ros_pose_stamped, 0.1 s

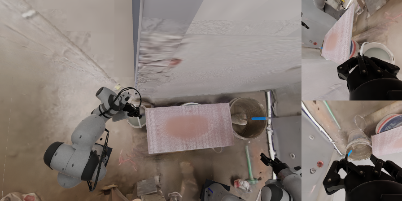R 346 -532 502, 48 1 -88, 0 100 1, 88. L 345 271 285, -13 -80 -58, -35 59 -73, 6. Camera 213 334 1624, 19 -7 -98, 31 -94 13
right_pose: {position: {x: 0.3460, y: -0.5316, z: 0.5023}, orientation: {x: 0.001, y: 0.969, z: 0.006, w: 0.246}}
right_gripper: {position: 0.0882}
left_pose: {position: {x: 0.3451, y: 0.2714, z: 0.2850}, orientation: {x: 0.130, y: -0.880, z: 0.436, w: 0.138}}
left_gripper: {position: 0.0065}

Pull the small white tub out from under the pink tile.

left_pose: {position: {x: 0.3506, y: 0.2684, z: 0.2979}, orientation: {x: 0.140, y: -0.874, z: 0.446, w: 0.134}}
left_gripper: {position: 0.0002}
